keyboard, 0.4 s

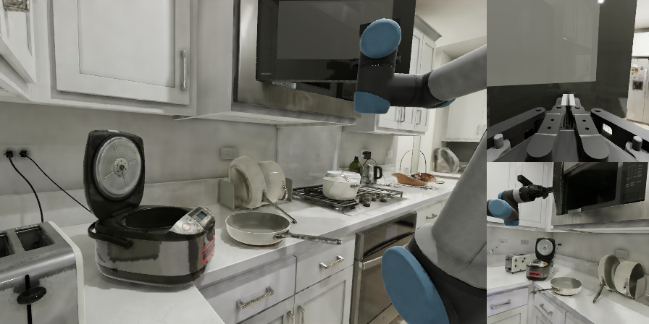R 412 -248 779, 45 -9 89, 89 0 -45, 1. Camera 393, 0 9 100, 100 -3 0

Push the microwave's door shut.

> a6 w81 q7 x1
